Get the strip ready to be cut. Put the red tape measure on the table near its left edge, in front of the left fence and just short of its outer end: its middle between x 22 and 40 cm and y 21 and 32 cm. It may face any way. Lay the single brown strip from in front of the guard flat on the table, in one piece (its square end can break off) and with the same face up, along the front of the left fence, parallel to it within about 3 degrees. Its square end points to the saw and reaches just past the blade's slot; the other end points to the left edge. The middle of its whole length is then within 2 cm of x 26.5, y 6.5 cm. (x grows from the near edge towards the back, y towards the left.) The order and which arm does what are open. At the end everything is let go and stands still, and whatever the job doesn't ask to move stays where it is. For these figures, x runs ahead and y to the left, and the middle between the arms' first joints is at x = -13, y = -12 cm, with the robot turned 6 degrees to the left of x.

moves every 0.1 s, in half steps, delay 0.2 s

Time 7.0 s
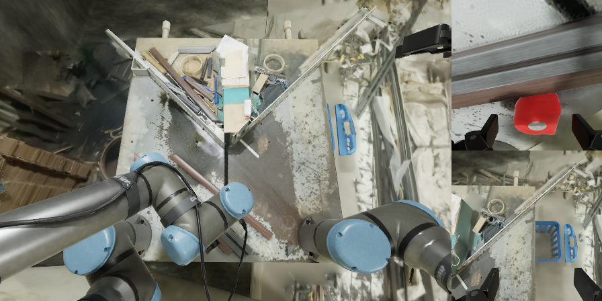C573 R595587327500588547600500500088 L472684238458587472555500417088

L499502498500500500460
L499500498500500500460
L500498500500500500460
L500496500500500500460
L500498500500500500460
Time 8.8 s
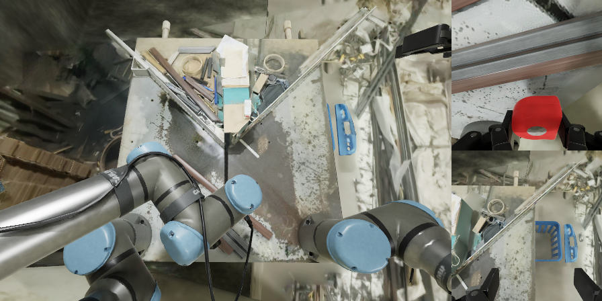C573 R595587327500588547600500500088 L475672240458586472555500417054

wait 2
L492498521502490499490
L483496545502482499490
L469494584500466500490
L463492604498458501490
L453490626500450500490
L450490634500448500490
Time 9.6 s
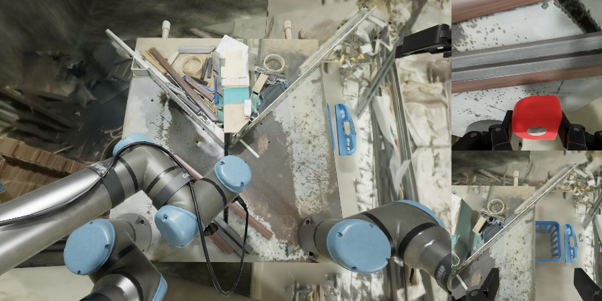C573 R595587327500588547600500500088 L472672249462587467566500425054

L445492638500448500490
L445492638500448500490
L441494635500450500490
L438494632500448500490
L436498629500444500490
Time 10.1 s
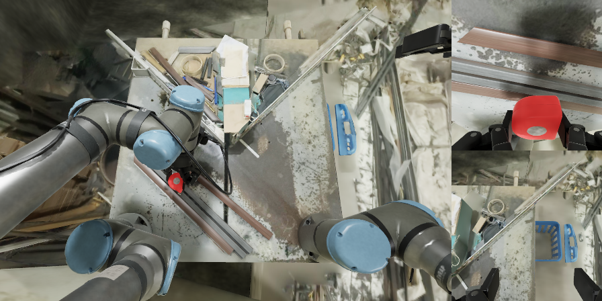C573 R595587327500588547600500500088 L460670279479587455591500458054

L436498629500440500490
L434500628500438500490
L432500628500438500490
L427502628500440500490
L426504629500442500490
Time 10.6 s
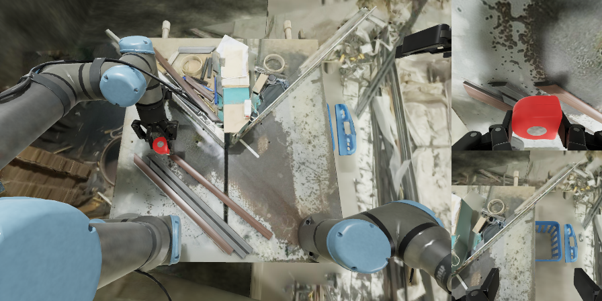C573 R595587327500588547600500500088 L446669309501587450600500502054

L427506622500442500490
L431508616500438500490
L442512597499436498490
L450516585499436498490
L454532579500460500490
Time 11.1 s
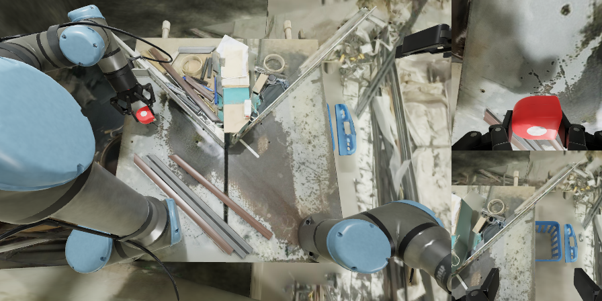C573 R595587327500588547600500500088 L430670337524587456588500548054

L452546580500484500490
L466558557
L480560529
L494548507
L498536501
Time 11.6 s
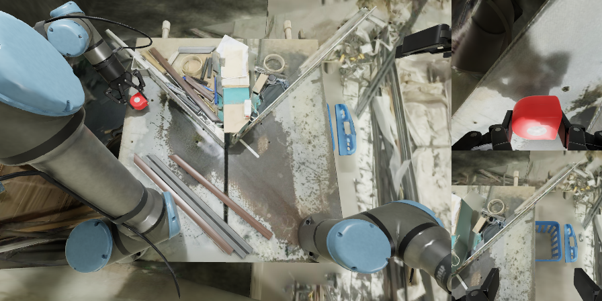C573 R595587327500588547600500500088 L420679353533587463575500566054

L499516498
L499508498
hold
hold
hold
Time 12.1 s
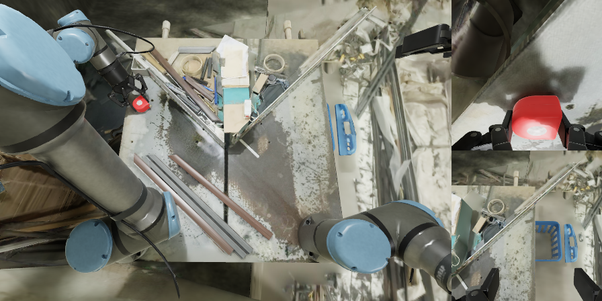C573 R595587327500588547600500500088 L420685354533587463575500566054

hold
R481514491500494500500 L501500497500500500534
R463526481500490500500 L501502497500500500534
R432550464500482500493 L500500500500500500534
R417560456497478499493 L499500503500500500525
R398574447497472499489 L494470507500500500512
R394576444497472499495 L491442510
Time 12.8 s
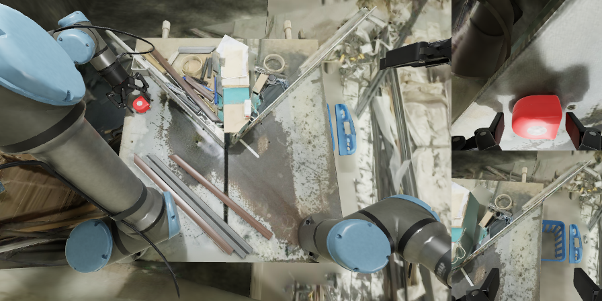C573 R587593323497588547600500507084 L420685354533586462575500566081

R391580441500470500490 L468402507
R392578443500472500494 L450386500
R392578443498470501490 L413394475502490504500
R392578443497472499495 L394414453504478505500
R392580443497468499490 L376438432505472507500
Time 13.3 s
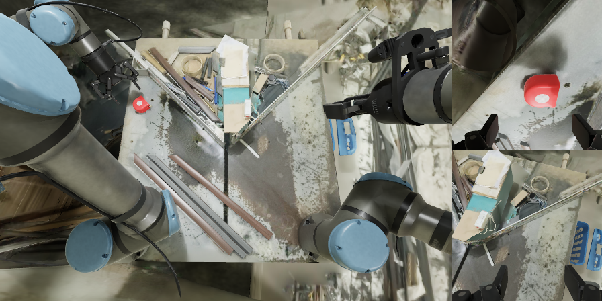C573 R562610310487589544595500530070 L413669354534586462575500566088

R392580443499468498494 L376446426505474507500
R394582444498466501488 L373454425504476505500
R394582442498464501493 L372454423504476505500
R394582444498470501493 L379458429504476505500
R394584444499478498500 L387460432504478505500
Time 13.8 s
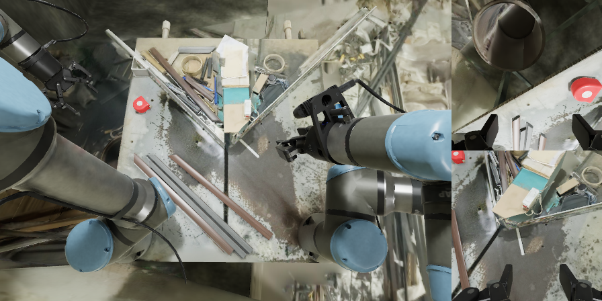C573 R538628297476590538585500553056 L386655339536589472561500580088

R395586446499484498500 L410468445503482503500
R397588445499484498500 L428474455502488504500
R397588445499482498500 L462484478502494504500
R400588446499482498500 L483492492
R407584452499482498494
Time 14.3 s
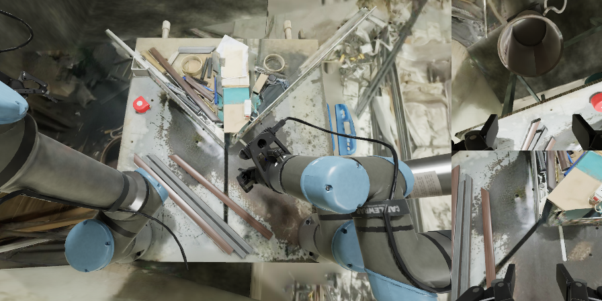C573 R514647284471590532574500567053 L364648326537590479549500587088

R414578453499482498494
R431564463499486498494
R445552470499488498500
R471528484
R490512491
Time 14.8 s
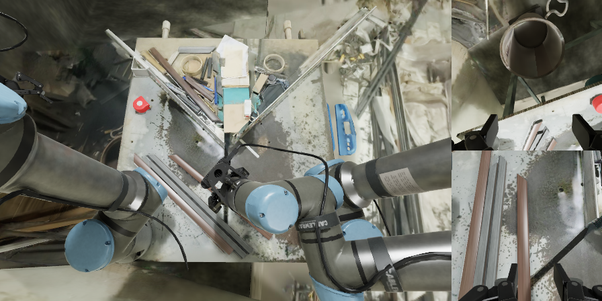C573 R494664274468591528565500576046 L363648326537591480548500588088

hold
hold
hold
hold
R504512498494500492500
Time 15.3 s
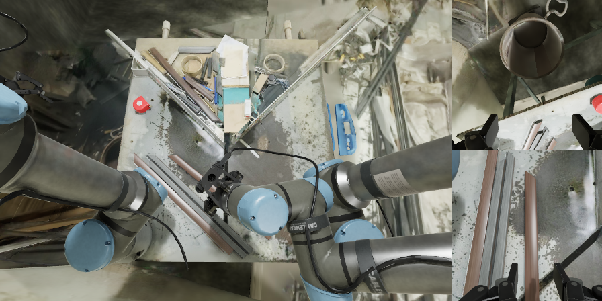C573 R491667272467591527564500577046 L363648326537591480548500588088

R505524496486500484500
R509542490476500471500
R511550486469500464500
R511552486467502460500
R508546488468502462500
R505550491481500476500
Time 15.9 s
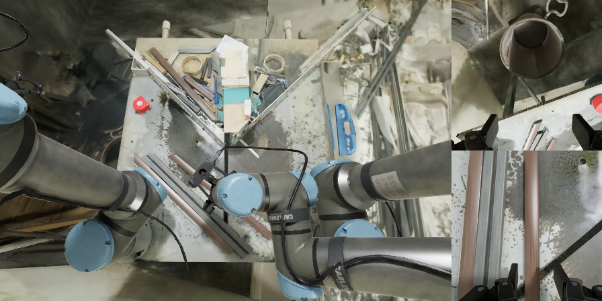C573 R494675271485598512564500577046 L363648326537591480548500588088

R502554495488500488500
R501546497
R502534499
R502518499
R500510500
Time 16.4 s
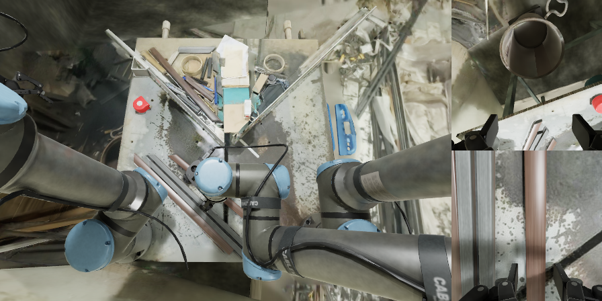C573 R495685269500600500564500577046 L363648326537591480548500588088

R498502501500500500460
R500502500500500500460
R498500501500500500460
R498500501500500500474
R498500501500500500476
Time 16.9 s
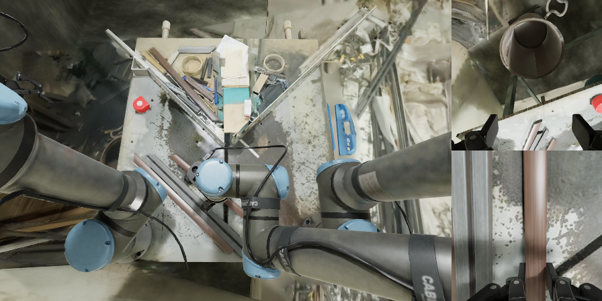C573 R495687269500600500564500577026 L363648326537591480548500588088

R500500500500500500476
R500500500500500500476
R500482500
R500464500
R496444500
R496440500
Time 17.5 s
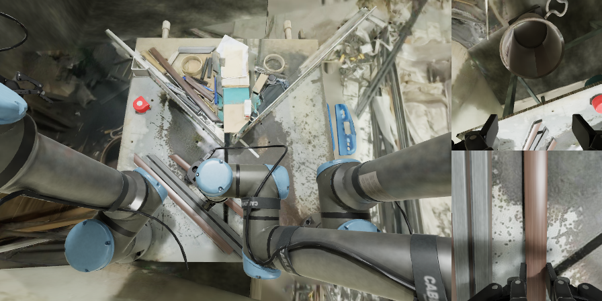C573 R495686269501600500564500577025 L363648326537591480548500588088

R496460500
R498482501
hold
hold
R488498523
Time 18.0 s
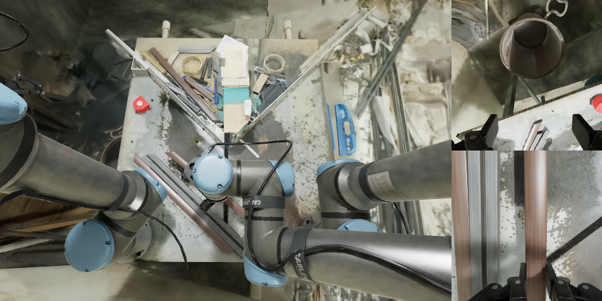C573 R495677269500600500564500577025 L363648326537591480548500588088

R478496545501504502490
R461494580501508502490
R452492600500512500490
R445492618500512500490
R446494620500512500490
R445496623500508500490
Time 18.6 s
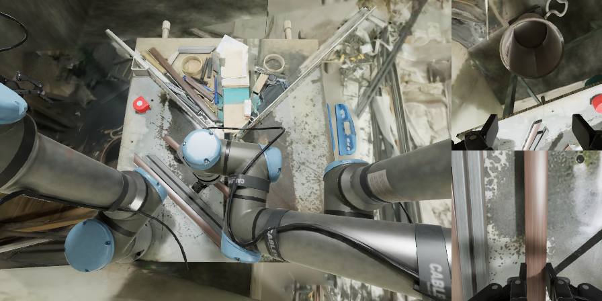C573 R488676284500600500568500573025 L363648326537591480548500588088

R445496623500506500490
R446498625
R445500623
R445506623
R446510620
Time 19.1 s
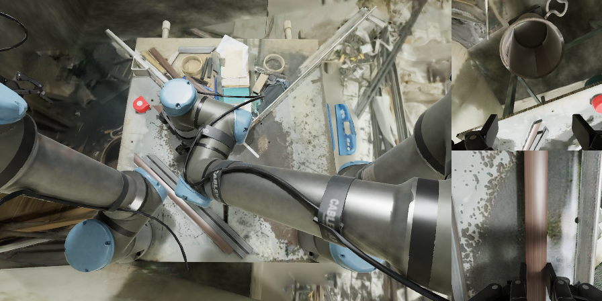C573 R476675311500600500572500569025 L363648326537591480548500588088

R459528601
R469544584
R486550548
R491544530
R500532511
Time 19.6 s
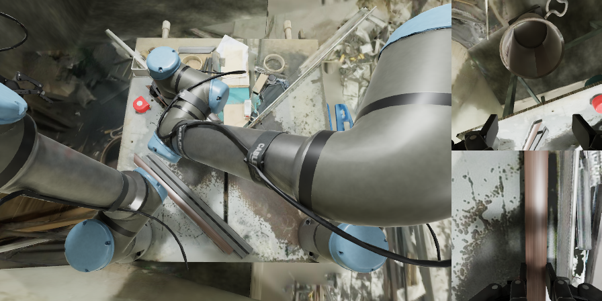C573 R466681334500600500572500569025 L363648326537591480548500588088

R501528508
R500514504
R501508502
hold
hold
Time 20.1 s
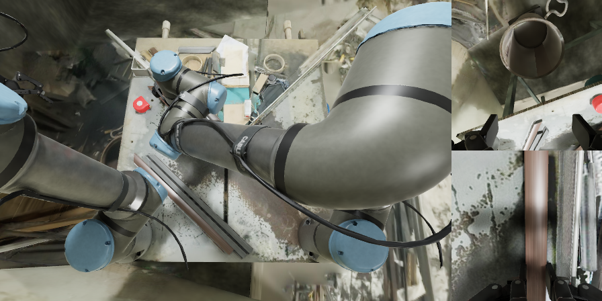C573 R465687337500600500572500569025 L363648326537591480548500588088

hold
R500502500500500500514
R497502499500500500508
R497502499500500500508
hold
R499484498
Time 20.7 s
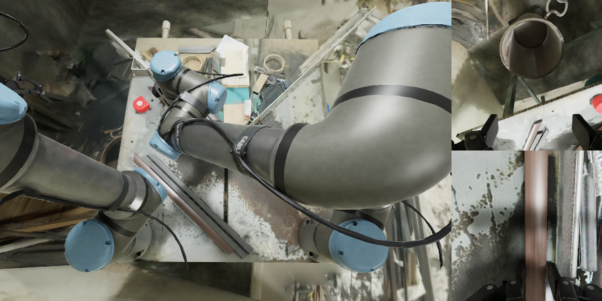C573 R465687337500600500572500569032 L363648326537591480548500588088

R497470499
R497434499
R495412498
R497382484510500509521
R499372472519500518521
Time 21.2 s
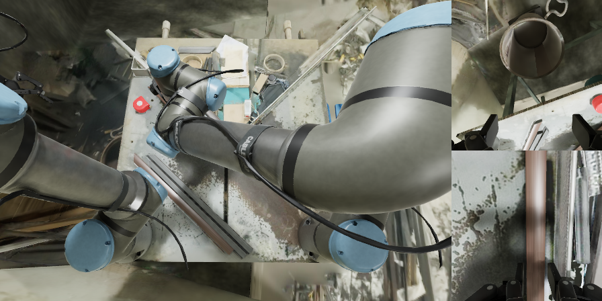C573 R465680336500600500572500569032 L363648326537591480548500588088

R501372462526500524540
R501380462524500524528
R501404467520500520535
R501420473516500517523
R501458487510500509511
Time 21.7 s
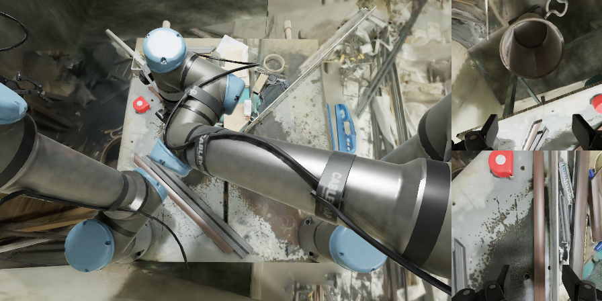C573 R465653330486598514572500569071 L363648326537591480548500588088

R501480493504500505500
hold
hold
hold
hold
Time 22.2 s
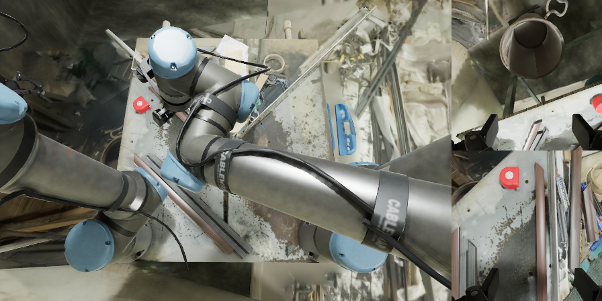C573 R465646327481596520572500569088 L363648326537591480548500588088

hold
hold
hold
hold
hold
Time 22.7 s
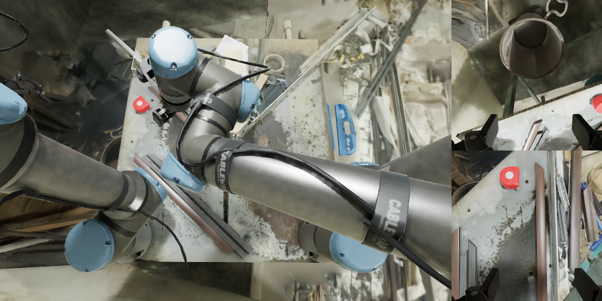C573 R465646327481596520572500569088 L363648326537591480548500588088

hold
hold
hold
hold
hold
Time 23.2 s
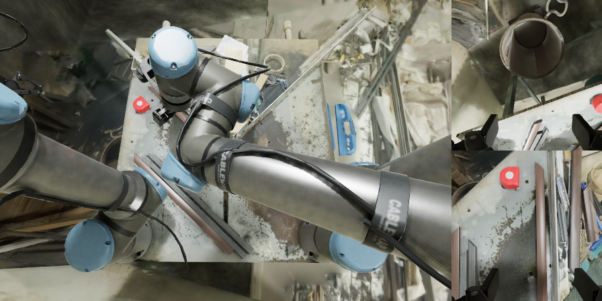C573 R465646327481596520572500569088 L363648326537591480548500588088

done
